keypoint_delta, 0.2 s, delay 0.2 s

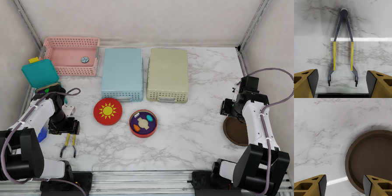R 370 842 430, 9 94 32, 97 0 -26, 45. L -330 905 358, 0 100 -7, 100 0 -2, 57. Camera 969, 1 86 51, 100 -1 0

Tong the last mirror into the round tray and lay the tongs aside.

R500500500505500499496500501 L500510526502486434493485433
